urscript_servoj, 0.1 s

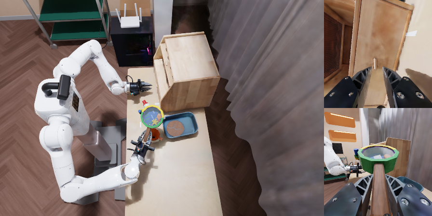R joints -85 -38 75 -95 50 -3 54, 437 -131 232, 37 93 -3, 93 -37 -1, 24. L joints 45 -25 14 -100 -16 26 57, 470 301 86, 99 3 -17, -16 -20 -97, 25. Camera 472 -586 1431, 5 46 -89, 100 -9 1
servoj([-1.4887, -0.6600, 1.3003, -1.6622, 0.8762, -0.0572, 0.9432]) # right
rq_move(184) # right
servoj([0.7917, -0.4385, 0.2448, -1.7443, -0.2847, 0.4561, 0.9934]) # left
rq_move(181) # left

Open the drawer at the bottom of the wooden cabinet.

servoj([-1.4875, -0.6596, 1.3016, -1.6638, 0.8774, -0.0598, 0.9441]) # right
rq_move(255) # right
rq_move(184) # left
